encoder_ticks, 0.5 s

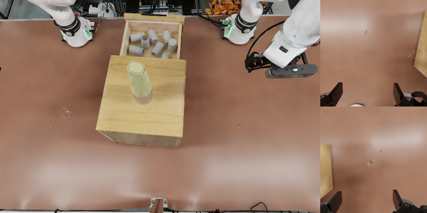R joints -6 -5 2 -93 3 89 1, 527 -548 501, 5 3 -100, -9 -100 -4, 89. L joints -9 -3 -8 -99 1 91 -17, 499 390 435, -7 5 -100, -1 -100 -5, 89. Camera 854 37 1046, -34 -2 -94, 0 100 -2
1980,1986,2065,995,2079,3060,2064,89,1943,2009,1962,921,2063,3082,1854,89

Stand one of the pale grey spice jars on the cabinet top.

1980,1986,2065,995,2079,3060,2064,89,1902,1967,1908,859,2089,3111,1754,89
